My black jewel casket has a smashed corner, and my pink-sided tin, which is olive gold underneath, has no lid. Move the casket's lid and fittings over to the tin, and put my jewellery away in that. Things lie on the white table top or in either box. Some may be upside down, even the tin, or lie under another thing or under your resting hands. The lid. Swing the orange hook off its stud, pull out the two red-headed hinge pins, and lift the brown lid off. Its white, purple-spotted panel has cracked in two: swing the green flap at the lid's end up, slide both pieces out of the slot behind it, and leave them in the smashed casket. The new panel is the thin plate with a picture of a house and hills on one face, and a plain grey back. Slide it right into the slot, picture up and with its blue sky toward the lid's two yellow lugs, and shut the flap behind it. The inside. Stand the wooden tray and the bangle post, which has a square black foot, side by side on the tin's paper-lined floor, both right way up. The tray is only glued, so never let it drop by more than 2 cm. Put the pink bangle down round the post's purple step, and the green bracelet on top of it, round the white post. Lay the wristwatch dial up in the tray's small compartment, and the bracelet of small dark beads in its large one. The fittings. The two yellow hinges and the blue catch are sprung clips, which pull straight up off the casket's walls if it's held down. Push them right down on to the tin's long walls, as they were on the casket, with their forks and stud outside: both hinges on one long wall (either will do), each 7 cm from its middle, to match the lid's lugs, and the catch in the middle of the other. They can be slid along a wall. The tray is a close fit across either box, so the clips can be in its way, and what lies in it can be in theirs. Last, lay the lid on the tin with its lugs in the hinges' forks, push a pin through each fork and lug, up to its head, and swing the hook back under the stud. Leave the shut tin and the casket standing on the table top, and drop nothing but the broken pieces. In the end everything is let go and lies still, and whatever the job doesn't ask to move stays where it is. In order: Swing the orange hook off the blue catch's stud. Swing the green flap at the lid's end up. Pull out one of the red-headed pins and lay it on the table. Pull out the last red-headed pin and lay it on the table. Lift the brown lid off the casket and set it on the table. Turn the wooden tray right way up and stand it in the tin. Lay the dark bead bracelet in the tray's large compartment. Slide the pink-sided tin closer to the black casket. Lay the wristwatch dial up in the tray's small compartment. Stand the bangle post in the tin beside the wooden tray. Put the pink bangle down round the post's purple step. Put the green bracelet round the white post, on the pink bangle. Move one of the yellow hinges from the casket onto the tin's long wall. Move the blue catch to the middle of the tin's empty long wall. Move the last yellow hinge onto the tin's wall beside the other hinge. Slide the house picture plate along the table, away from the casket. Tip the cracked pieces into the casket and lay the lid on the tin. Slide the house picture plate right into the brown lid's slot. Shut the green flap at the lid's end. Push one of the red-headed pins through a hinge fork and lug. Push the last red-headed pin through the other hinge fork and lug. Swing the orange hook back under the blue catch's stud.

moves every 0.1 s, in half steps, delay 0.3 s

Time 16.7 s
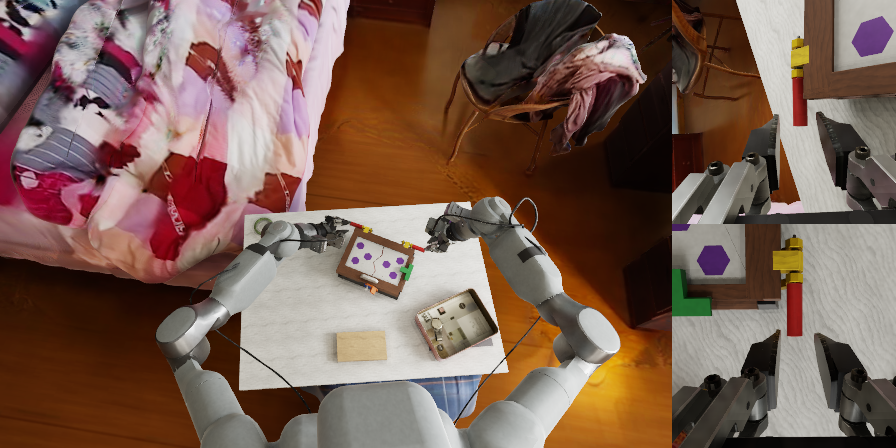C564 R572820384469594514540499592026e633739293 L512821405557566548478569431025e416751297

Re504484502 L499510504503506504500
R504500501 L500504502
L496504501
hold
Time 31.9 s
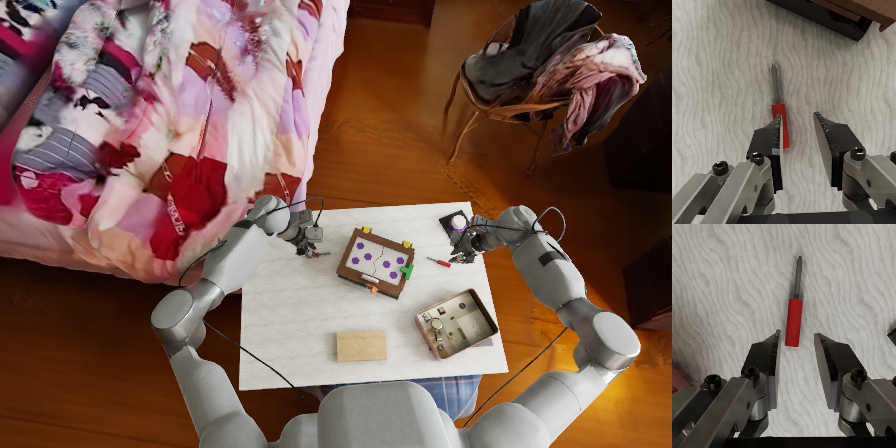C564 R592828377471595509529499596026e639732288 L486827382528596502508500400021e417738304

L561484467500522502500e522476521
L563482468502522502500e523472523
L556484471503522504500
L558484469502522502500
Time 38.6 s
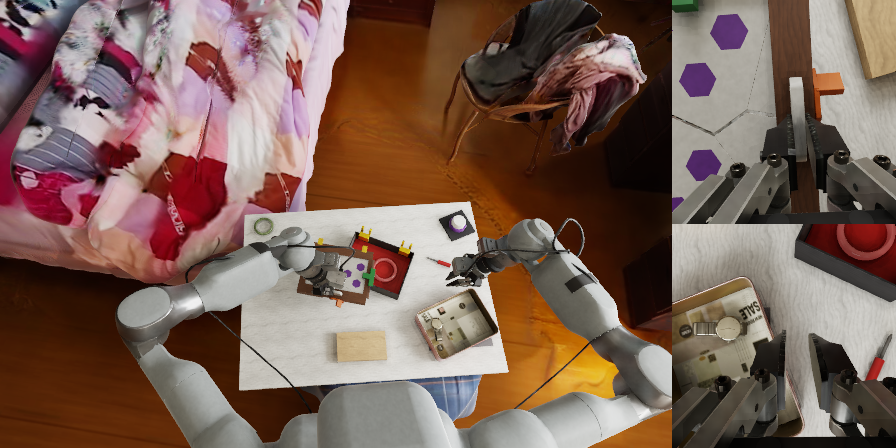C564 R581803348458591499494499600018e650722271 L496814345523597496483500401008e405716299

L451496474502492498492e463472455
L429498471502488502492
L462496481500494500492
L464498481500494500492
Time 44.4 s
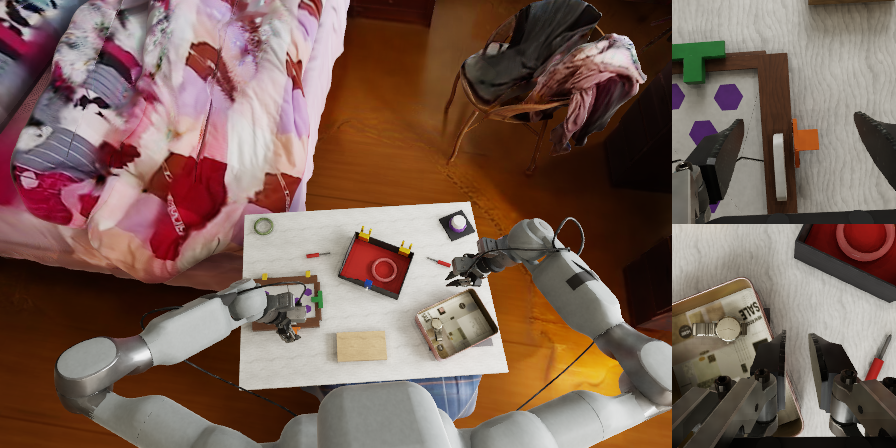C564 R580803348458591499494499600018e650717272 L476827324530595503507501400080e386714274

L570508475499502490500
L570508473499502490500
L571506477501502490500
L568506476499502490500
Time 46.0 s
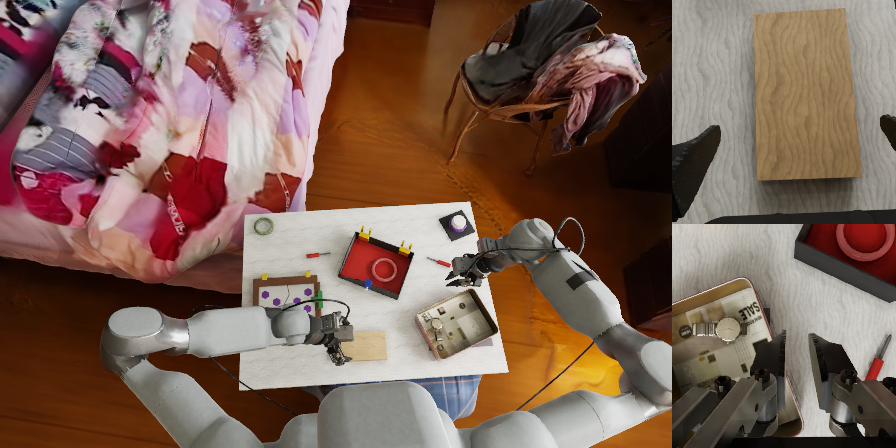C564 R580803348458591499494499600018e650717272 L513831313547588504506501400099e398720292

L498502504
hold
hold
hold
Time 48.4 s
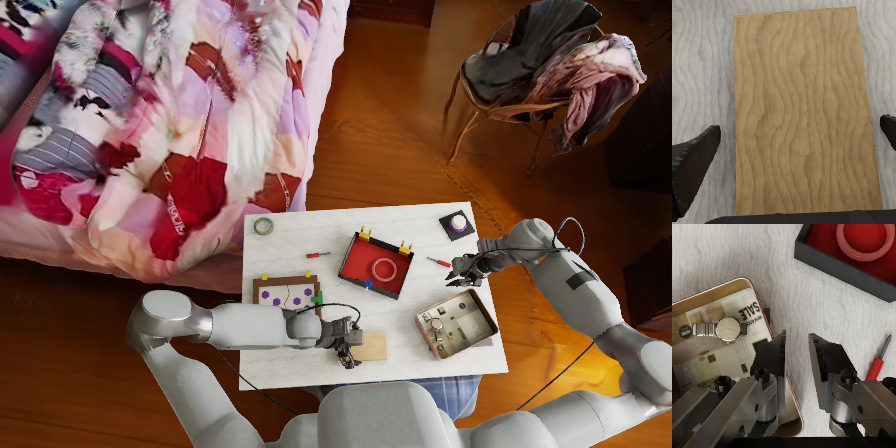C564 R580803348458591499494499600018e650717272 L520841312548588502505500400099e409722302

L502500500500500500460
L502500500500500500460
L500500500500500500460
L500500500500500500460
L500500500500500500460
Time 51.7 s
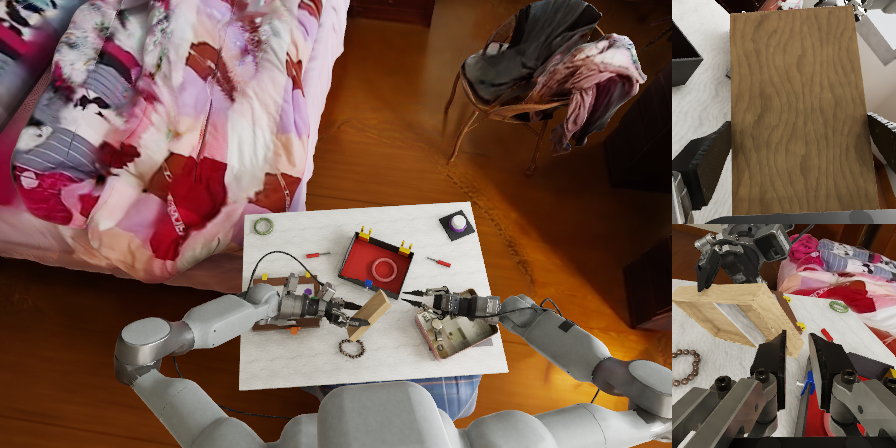C564 R545796336405518526521474594018e652725261 L526809327596524489512424436084e399736288

R497504494502508514500e482580435 L506480519475486475490
R510508499499506504500e491536463 L504480519475486475490
R506502503 L506480519475488475490
L503488508486494486490
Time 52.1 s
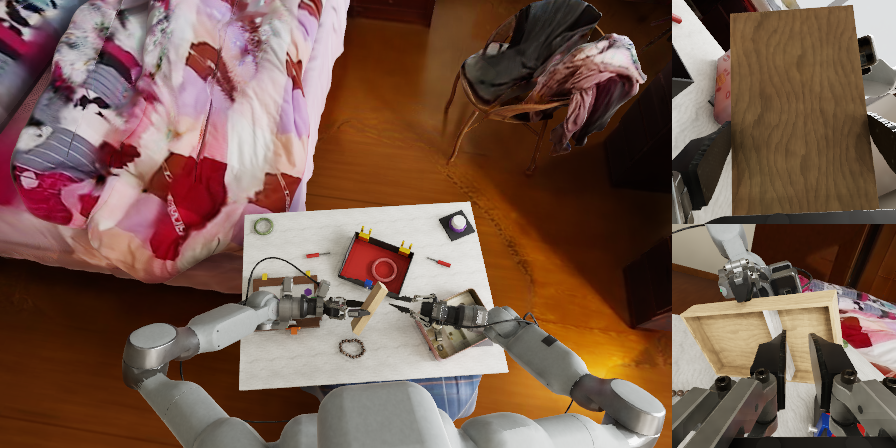C564 R537796333404501527526474593018e649742254 L527804331600505497503412452084e400742286

R500504498 L503490508487494488490e502524486
R498504498e492520483 L502482514484490484490e502528482
R498504498e491524479 L503484510484490484490
L504490502491496491490
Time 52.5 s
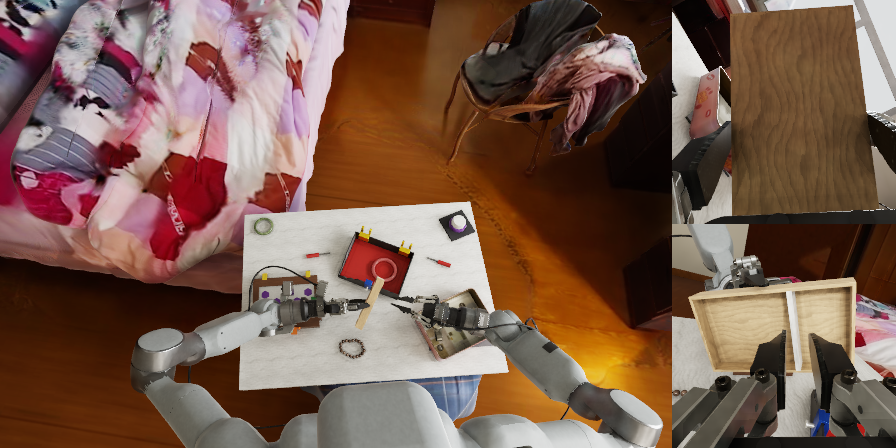C564 R538796334404500529528474592018e648746250 L528801334600491504493407465084e402748285

L504490502493498491490
L503488508491496489490
Re490522481 L503490508491494489490
Re489526476 L503490506489494491490
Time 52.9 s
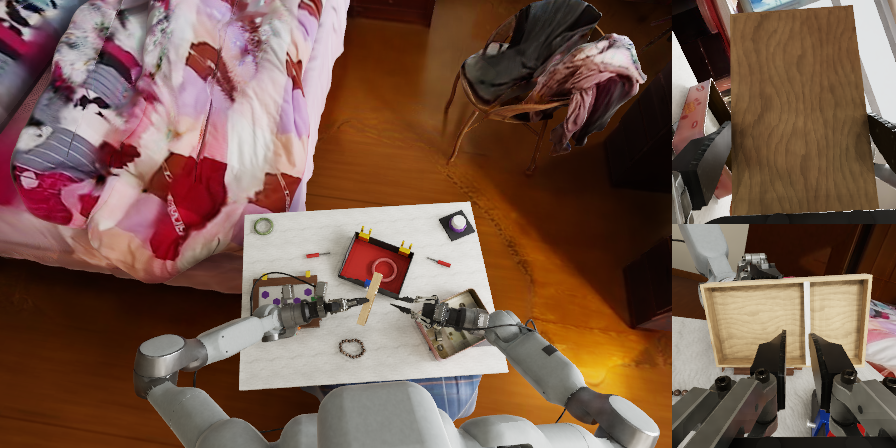C564 R538796334404500529528474592018e647749247 L528799336598483511487405473084e403752282

L503488506489494491490
L504490502495498493490
L502496500
Re493512489
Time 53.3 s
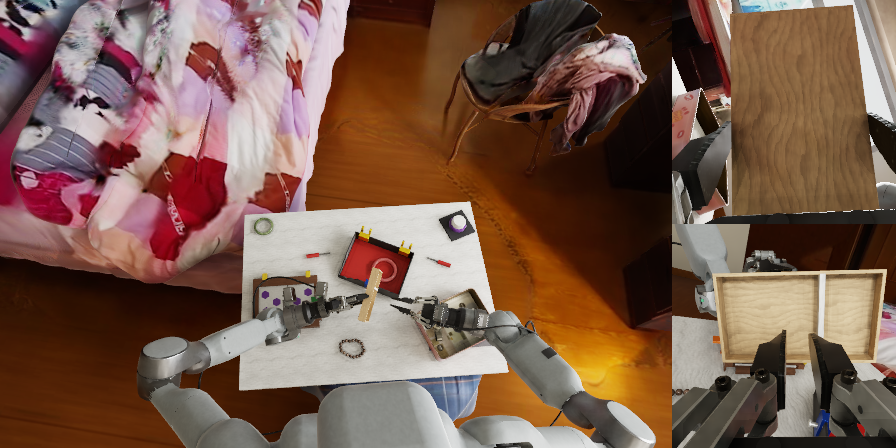C564 R538797333404500529528474593018e646752245 L528797338596478516481404479084e404754282

Re493512489
L500496498
L500496498
hold
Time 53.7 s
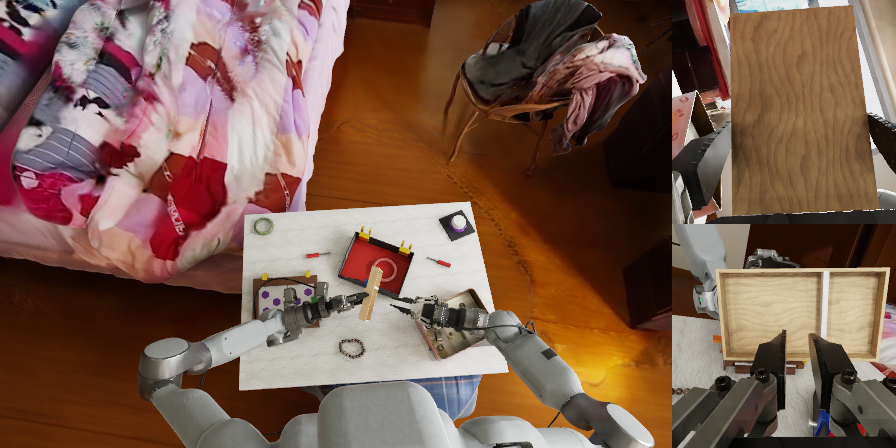C564 R538797333404501529527474593018e645753244 L528796339596476517480404480084e404755281

hold
R490498513
R478498527500498500500
R473494537502496500500e468552516
R473494539502496500500e464556516
R475490537
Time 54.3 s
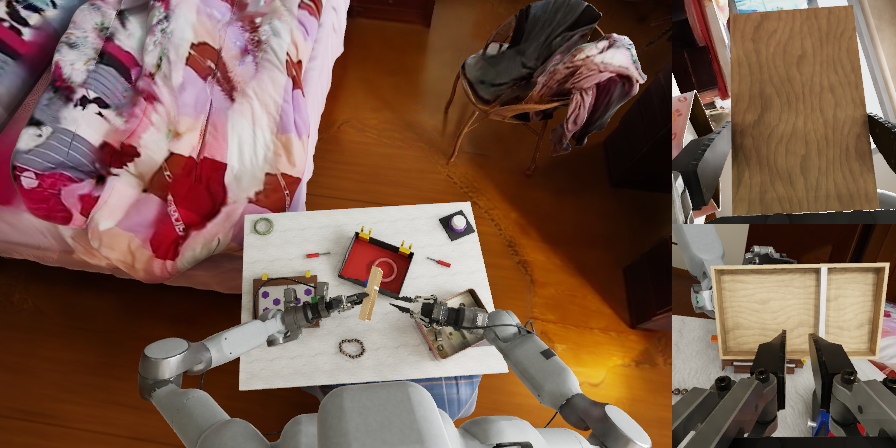C564 R537797335404501528527475593018e644756244 L528796338596476517479404480084e404755281

R478492529502498500500
R486496516
R485498510e480526499
R483498508e479528493
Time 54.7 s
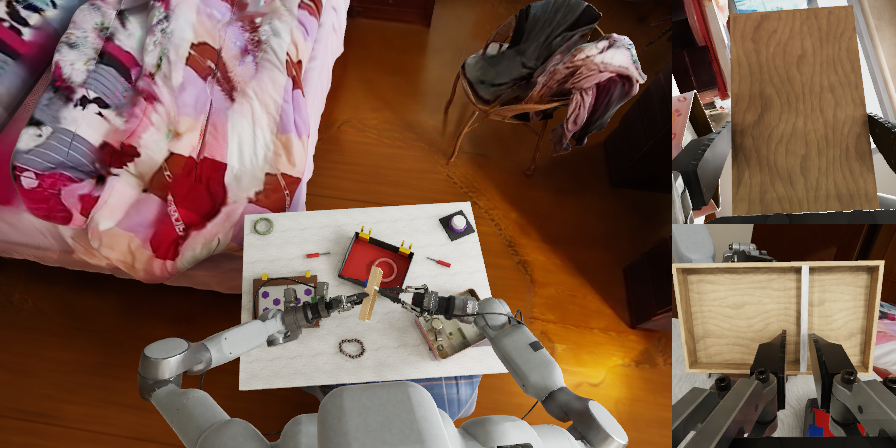C564 R531796341403501526525474593018e638765247 L528796338596476517479404480084e404755281

R483494506
R492496503
R492496503
R489496505
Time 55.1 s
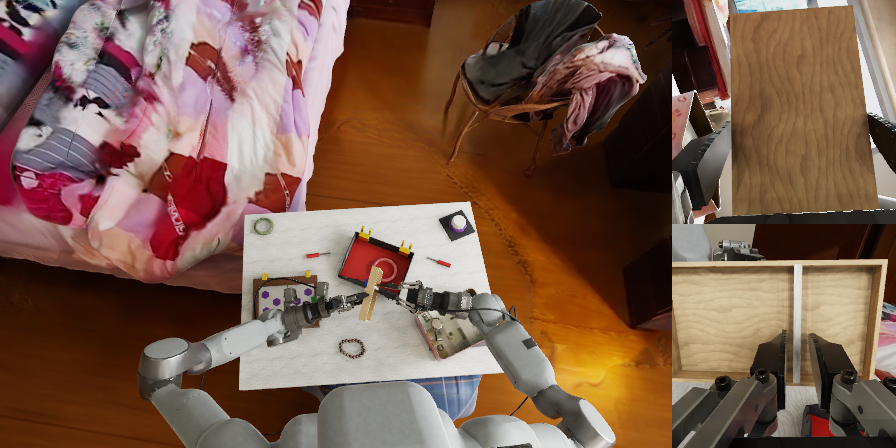C564 R528797343403501525524474594018e635769248 L528796338596476517479404480084e404755281

R487496504e484518496
R485496504e482520496
R489496505
R492496501 L504500499
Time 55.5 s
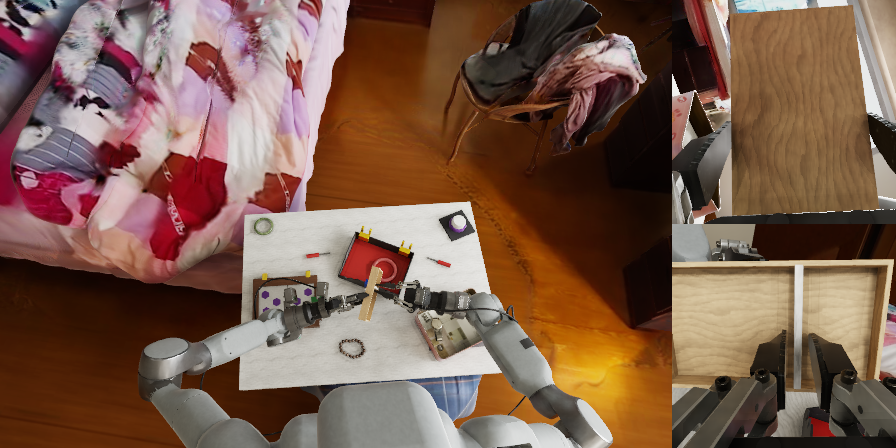C564 R526797343403501525524474594018e633770248 L528796338596476517479404480084e404755281

R494496501 L504500497
R494496499 L504500497
R494494499 L504500497
R494494499 L504500497
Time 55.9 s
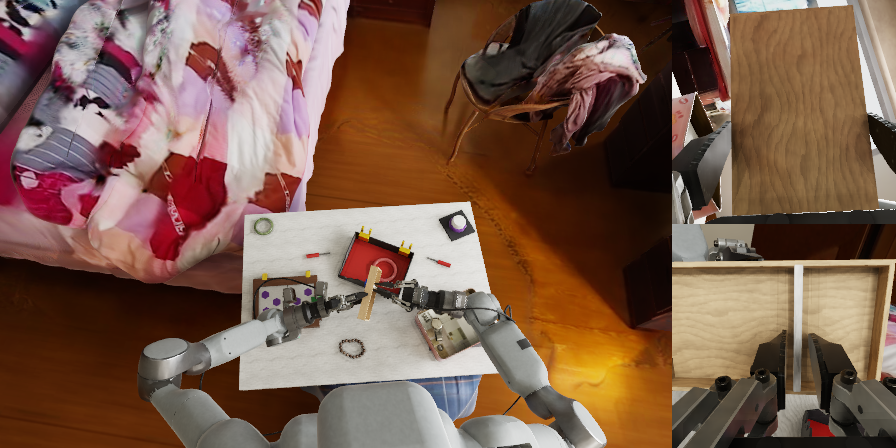C564 R525797344403501526524474593018e631772248 L528796339595476517479404480084e404755281

R494496499 L504500497
R494496499 L504500497
R494494499 L504498497
R494494499 L504498497
R494494499 L504498497
R494494499 L504500497
R494494499 L504500497
R494496499 L504498497
R494496499500500500482 L504500497
R494496499500500500482 L504500497
R495496495500498500490 L504498497
R498496498 L504500497
R498496498 L504500497
R496496498 L502500496
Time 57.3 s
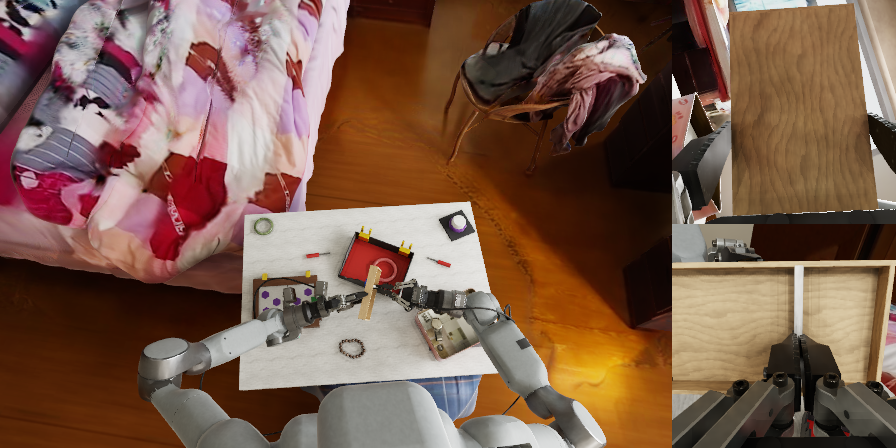C564 R525797344403502526525474593005e631772248 L528796339595476518479404480084e404755281

R496496498 L502500496
R496498498 L502500496
R496498498 L502500496
R496496498 L502500496
R496496498 L502500496
R496498498 L502500496
R496498498 L502500496
R496496498 L502500496
R496496498 L502500496
R496498498 L502500496
R496498498 L502500496
R496498498 L502500496
R496498498 L502500496
R496498498 L502500496500500500517
R496498498 L502500496500500500517
R498498498 L502500498500500500515
R504498502 L496504503500498502505
R504498502 L495506505
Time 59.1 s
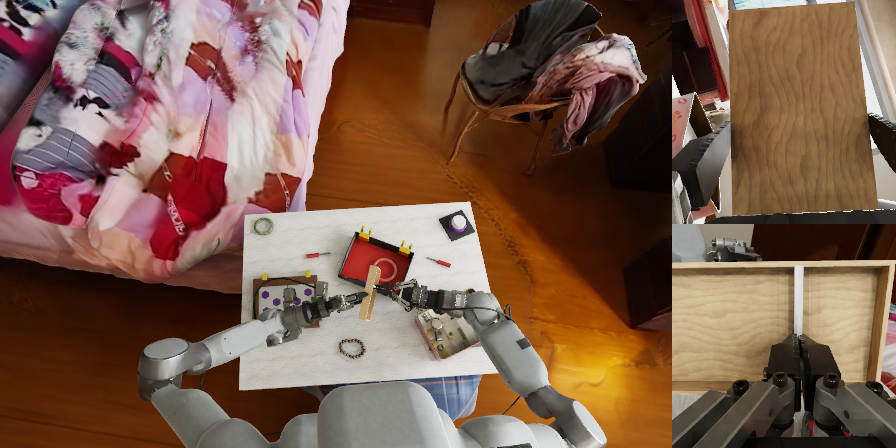C564 R525796344403502525524474594005e632772248 L529795338595475517479404480090e404755281

R504498502 L496502503
R503498504 L496502503
L478506501
L464510499
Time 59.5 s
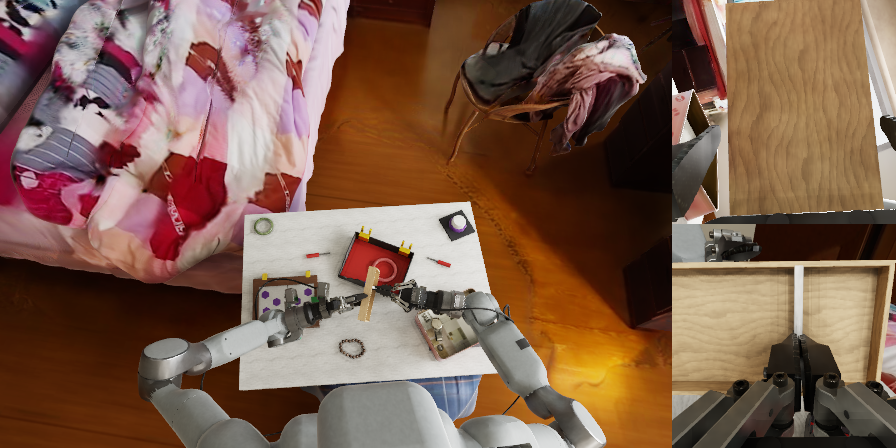C564 R524796344403502525524474594005e631772248 L529795338596476517479404480099e404755281

L462516497
L478512499
L480510499
L478506499
L478510499
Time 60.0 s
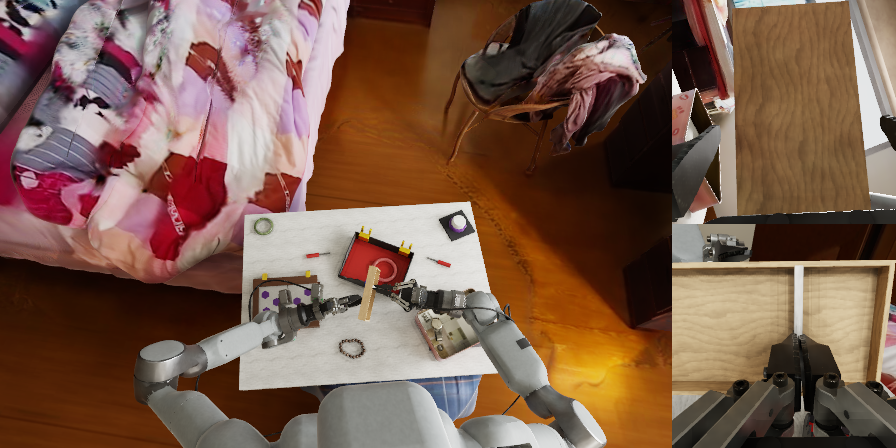C564 R524796344403501525524474594005e631772248 L524796337595476517479404480099e402754280

L480508499
L480508499
L480508499
L482508500
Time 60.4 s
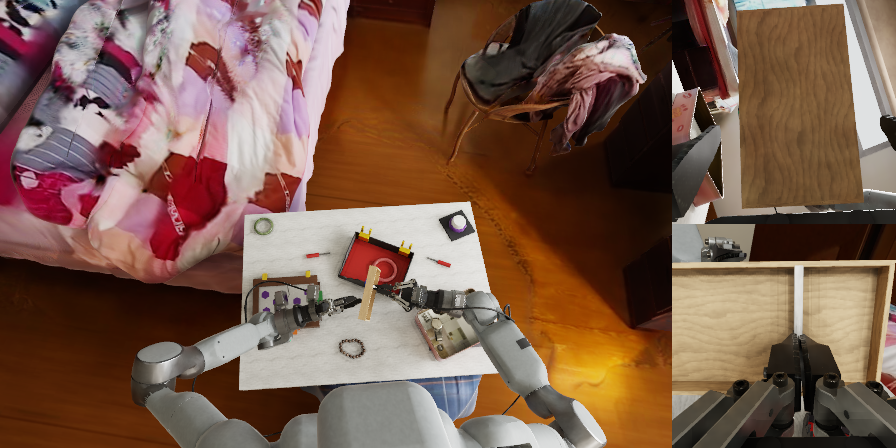C564 R524796344403501525524474594005e631772248 L521797337595475517479404480099e401754279

L488506500e497506490
L492506501e499508490
L496502503
L496502503
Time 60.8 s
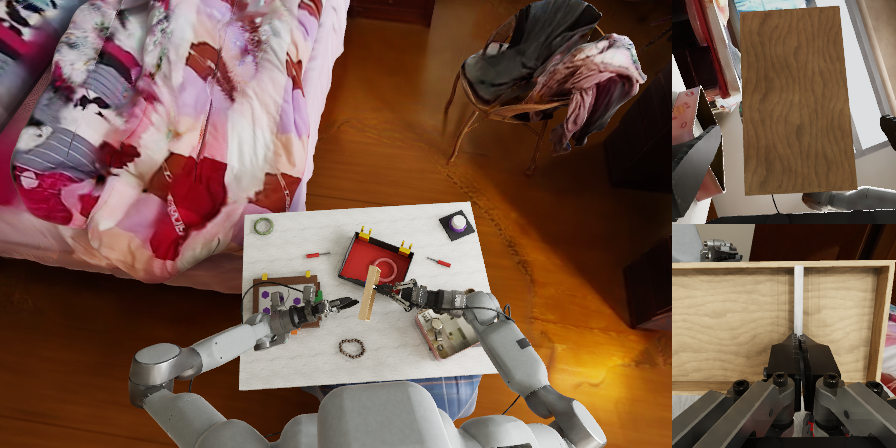C564 R524796344403501525524474594005e631772248 L519798336596476517479404480099e400753278

L496502503
L496502503
L496502503
L496502503
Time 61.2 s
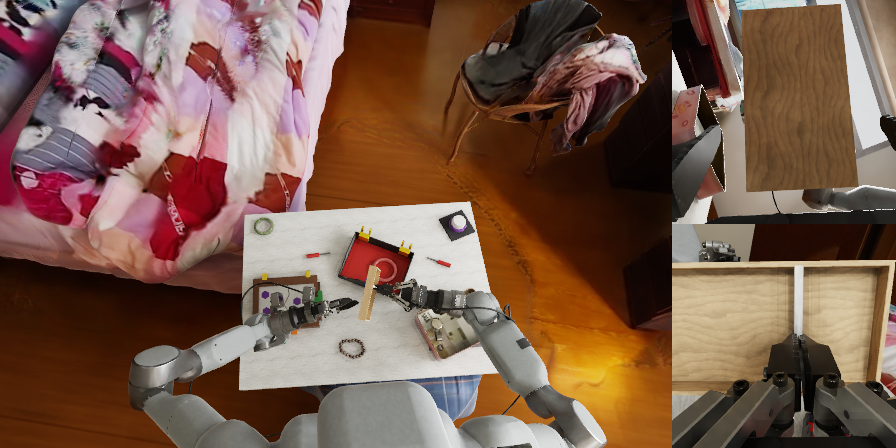C564 R524796344403501525524474594005e632772248 L518798336596476517479404480099e400754277

L496502503
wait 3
R521502495500500498496 L470496498500500498460
R542504489501498494496 L440494494500500498460
R554508489499498492496 L426498495500500502460
R533506494 L456500496500500502460
R535514494500498484496e513484490 L457502490505500509467e476486471
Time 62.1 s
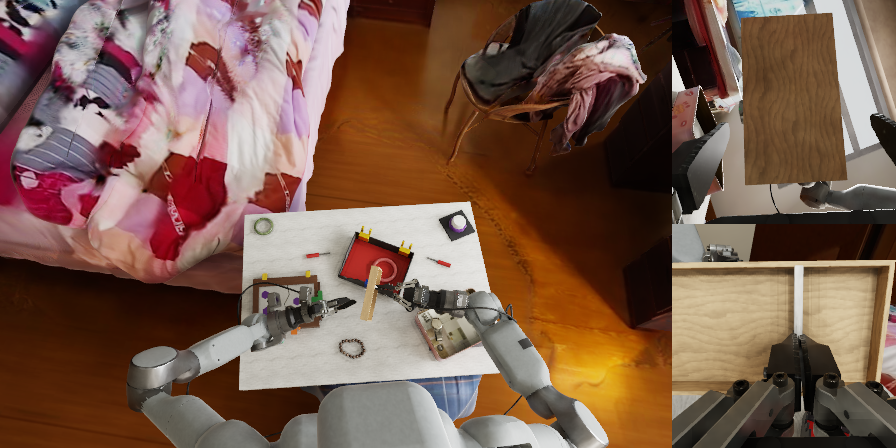C564 R527796344403502525523473594005e633771248 L514798336595475517478405480080e399753275

R547520492500494470496e525468493 L444504479508502515479e465474459
R541510497501496476496 L449502489506500513492
R541510495501496476496 L482506486510502517500
R552522490498492467496 L497512477515504528500
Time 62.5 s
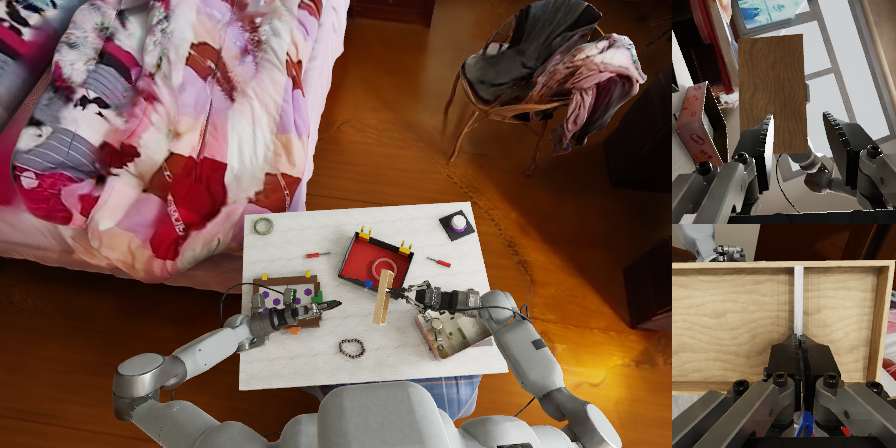C564 R536798342403512523519472594005e637766246 L503798333596479516483404478031e394749271

R565522494499492462496 L499514474518504531500
R563518496501492462496 L506512472518506531500
R563518494501492464496 L512514471516506530500
R563518496501492464496 L509510473518504531500
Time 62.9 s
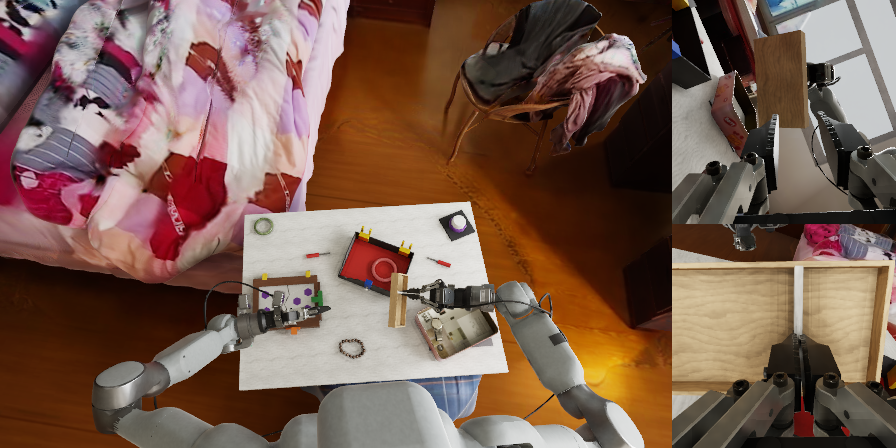C564 R547802341407532519508469595005e643757247 L498802330599495514499405470026e388742265

R563520496501492462496 L510510471518506531500
R561518494501492462496 L512510471517506528500
R562518492501492464496 L511510473517506528500e486480470
R561520494501492464496e507476507 L512512471518506531500e486482468
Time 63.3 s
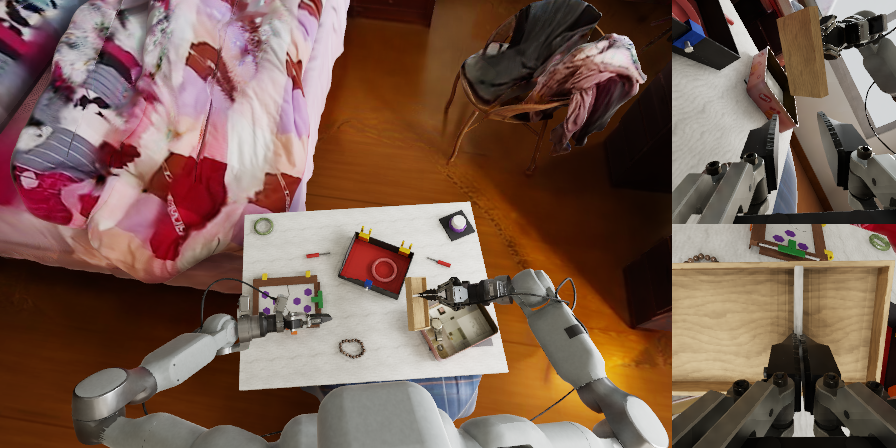C564 R561807340419556514495469595005e648746249 L499806324598517511520412458026e384735260

R563520494499492462496e505480509 L511510473518504531500
R561518496501492462496 L514510470517504528500
R563516498501492464496 L514508470517506528500
R561518494499492464496 L512512469516506530500
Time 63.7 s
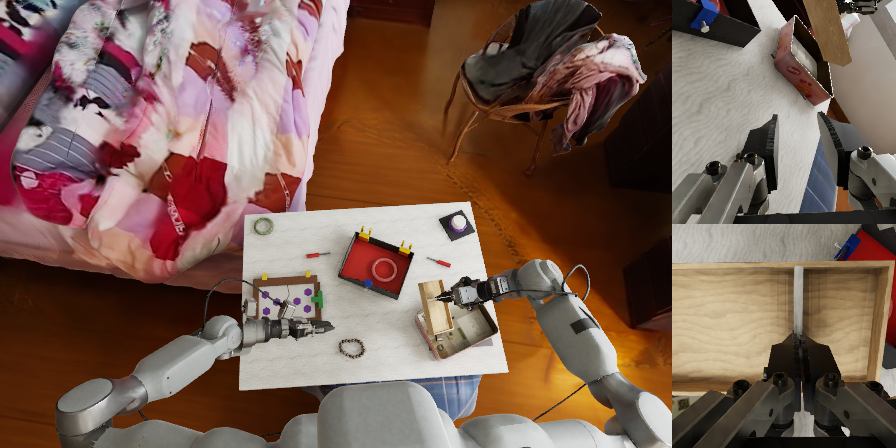C564 R574812339437577509481473594005e651740251 L500811319592539511538425446026e381730255

R563518496501492464496 L512512469518506531500
R561518496501492464496e504480513 L514512468518506531500
R561518494501494464496e502482514 L514510468517506528500
R555516493500492466496 L514508470515506526500
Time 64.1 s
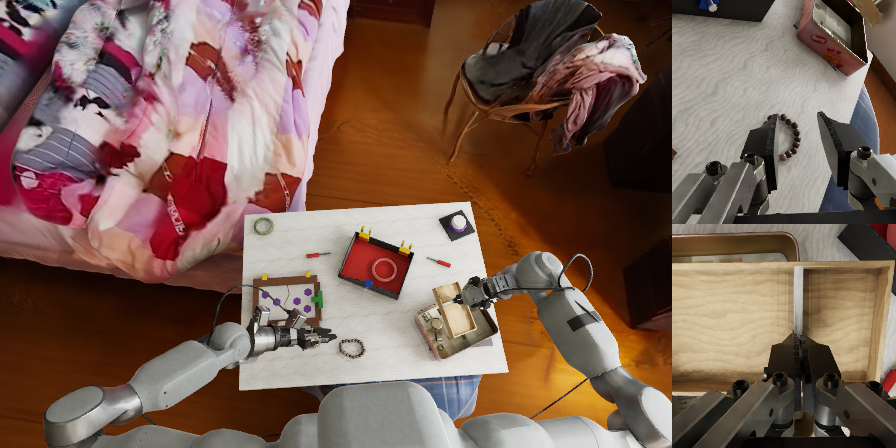C564 R589816338459591506469480593005e651737253 L501815315581557515552443437026e379727252

R535512494499494478496 L511504477508504517500
R508504499499498494496 L513506475510506517500
Re503480504 L509514477515506526500
Re505476505 L513506477508504515500
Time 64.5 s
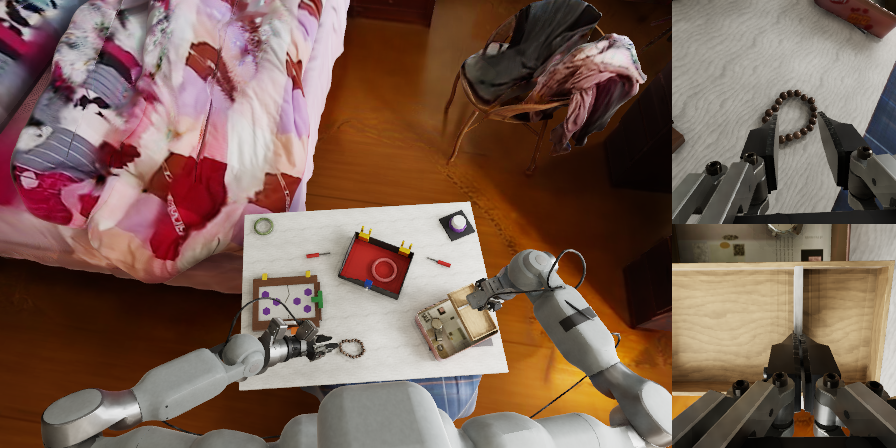C564 R601819337483598505460488591005e652734255 L502819310568571520560462430026e379726251

R504502501 L515504478508504513500
L504512482512504520500
L513508473508506517500
L510504481503502508500
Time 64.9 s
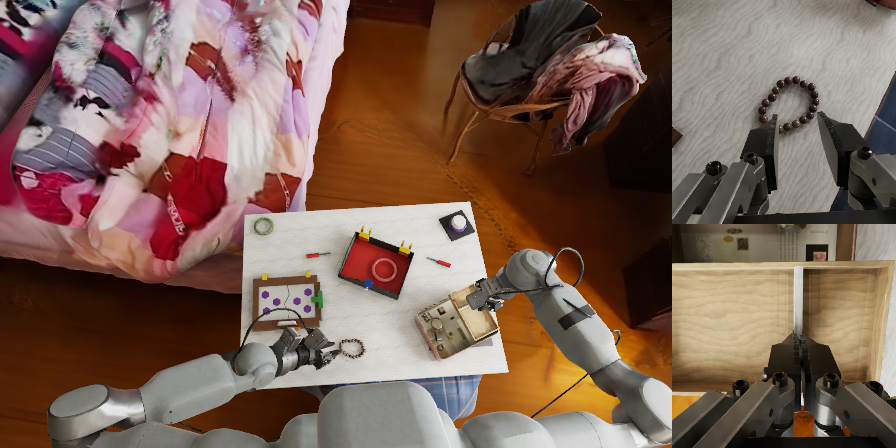C564 R602819337484599504459489591005e652733257 L502821307557578525563477426026e380728254

Re504484502 L510502485503502506500
Re504480502 L503506488505502511500
L508506485507504511500
L508506485507504511500
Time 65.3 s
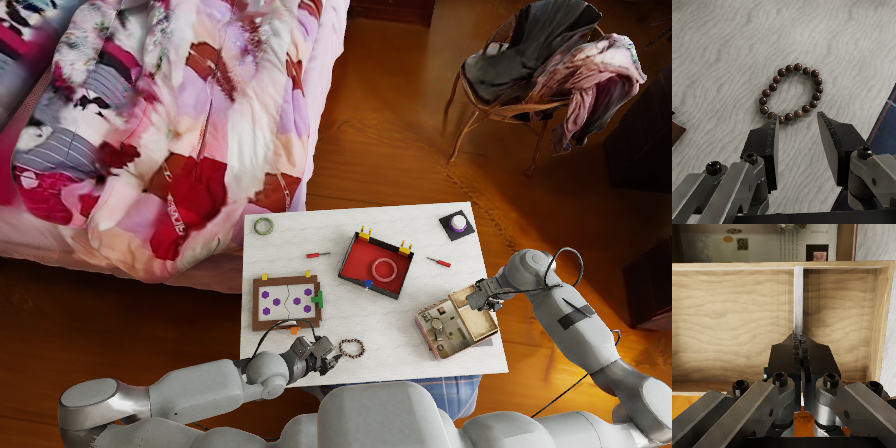C564 R601820337484599504460489591005e652732257 L503823304549583528564488424026e382731258

L506506483505502511500e513504538
L506504487503502508500e513498538
L505502493
L502500496
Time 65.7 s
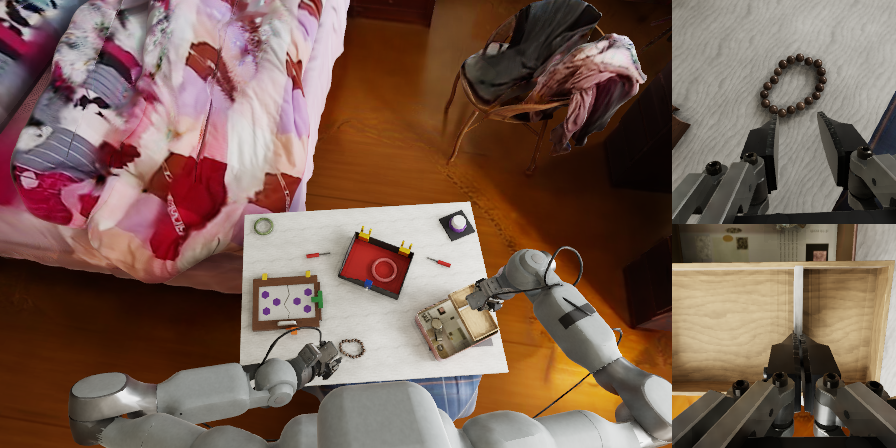C564 R602820337484599504460489591005e652730257 L503825303542585532563498423026e384734261

hold
hold
hold
hold
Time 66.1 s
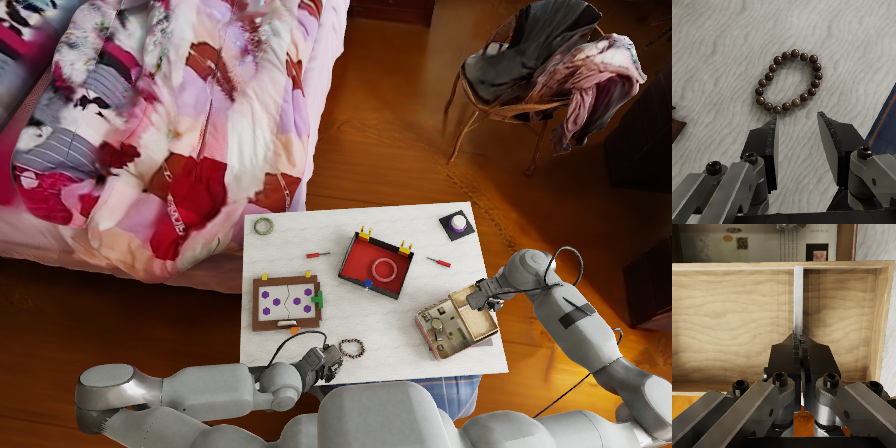C564 R602820337484599505460489591005e652730257 L504825301540586532563500422026e385734266

R500506498
R500512498
R501516494
R499518494
R499520496
R498522498
R500522498e499496504
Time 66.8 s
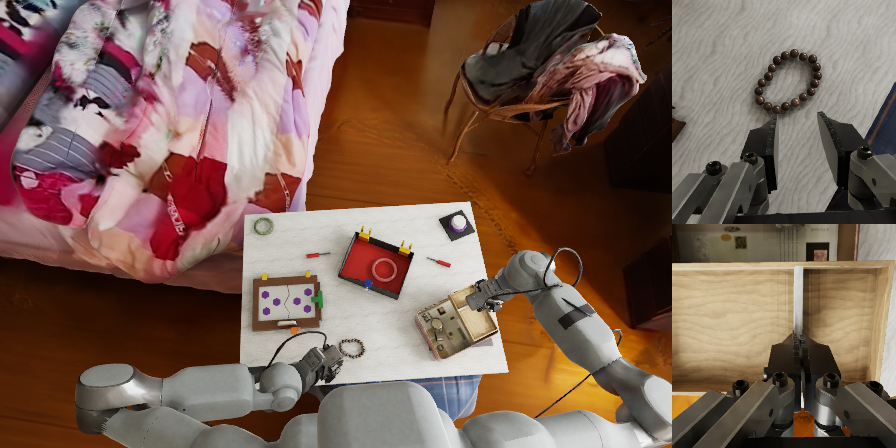C564 R602821337484599505460489591005e652730257 L504825301540586532563500422026e385734266

R501522496e499494504
R503512494
R505506491
R503506492496500499496
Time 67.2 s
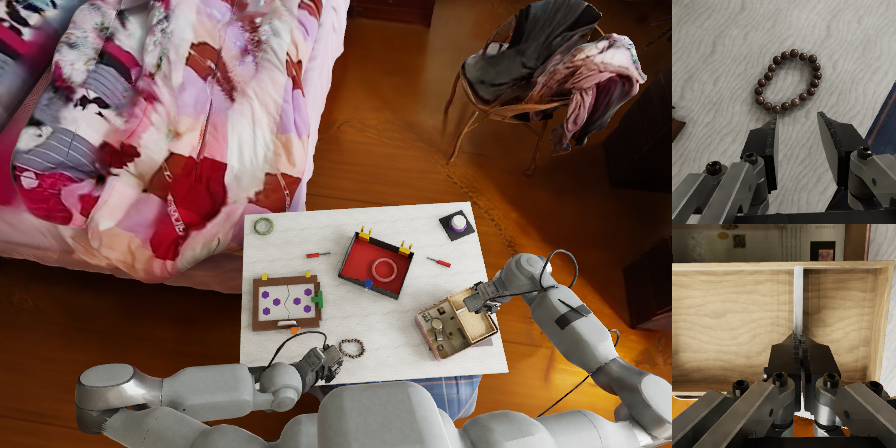C564 R601825336484599505460489591005e652731258 L504825301540586532563500422026e385734266

R499510494490500497496
R498512498488500497496
R500512502490500497496
R502512502491500495496
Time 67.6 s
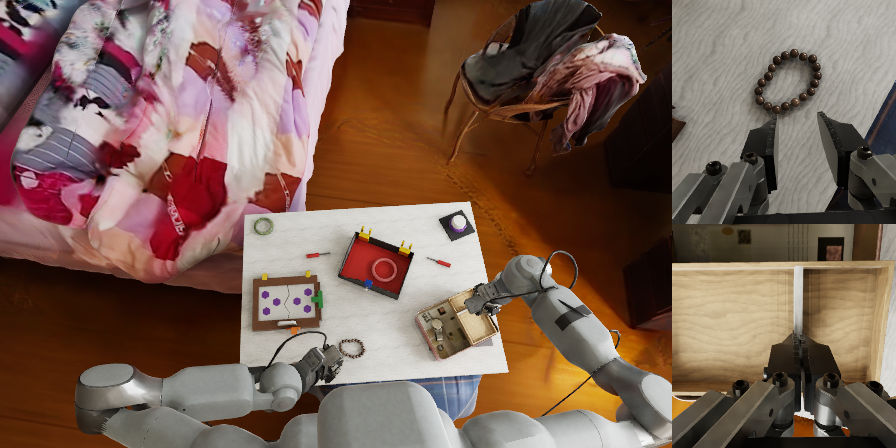C564 R602827335485599503460491591005e652731258 L504825301540586532563500422026e385734266

R500510502491500495496
R498514502494500497496e493498523
R500520502e498488516
R504522499
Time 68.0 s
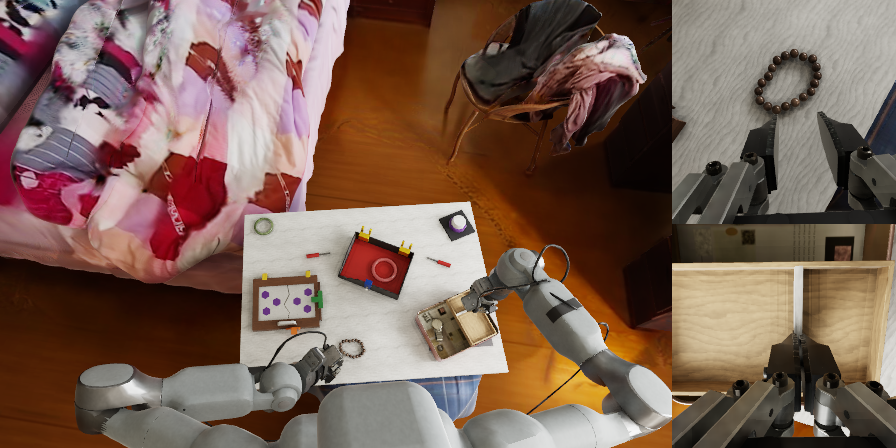C564 R602829335487599495460499592005e650735263 L504825301540586532563500422026e385734266

R502520500
R500514500
R498514498
R500516498
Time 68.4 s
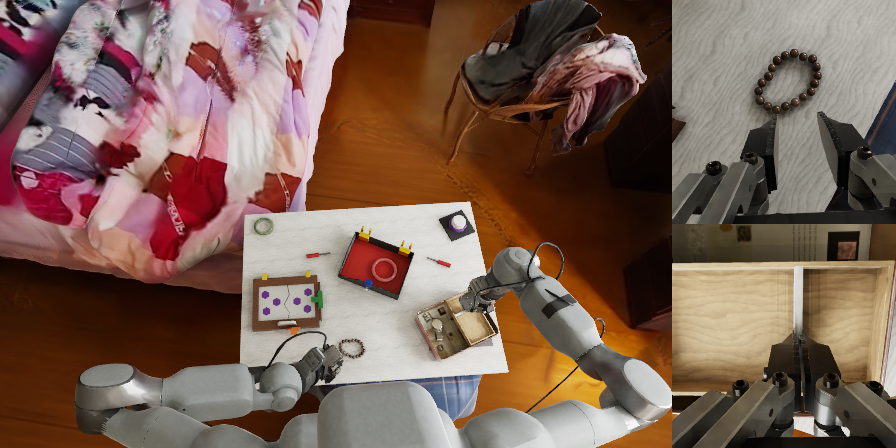C564 R602833335488599494461501592005e649735265 L504825301540586532563500422026e385734266

R498516498e499492508
R500510498e501486508
R502506498
R502510500
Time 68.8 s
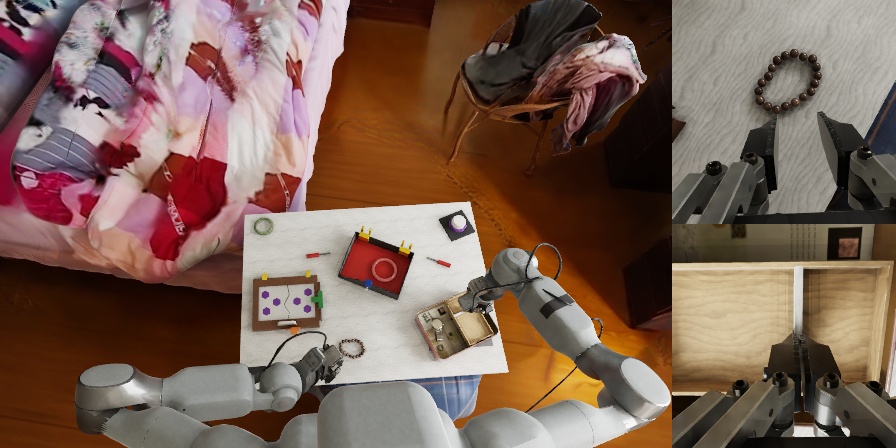C564 R602835335488599494460501592005e649736266 L504825301540586532563500422026e385734266

R500512498
R498512498
R498508498
R498504498
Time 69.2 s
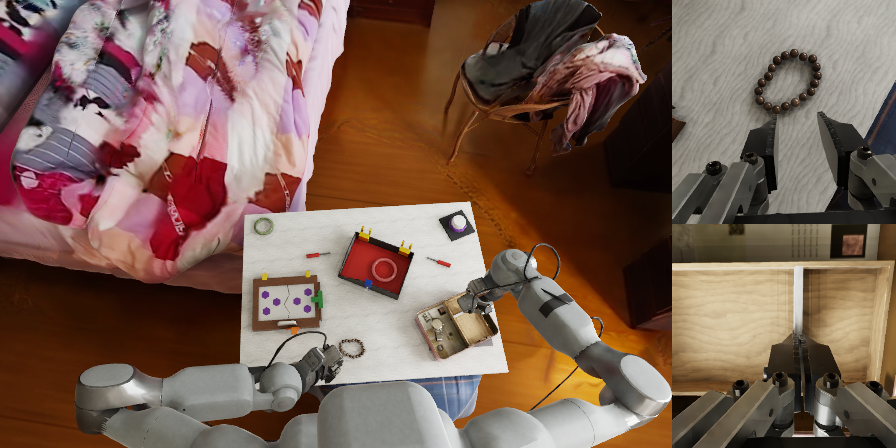C564 R602837335488599494461501592005e649735267 L504825301540586532563500422026e385734266

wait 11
R500502498500498500514
R500502498500500500510
R500500498500500500507
R502502496
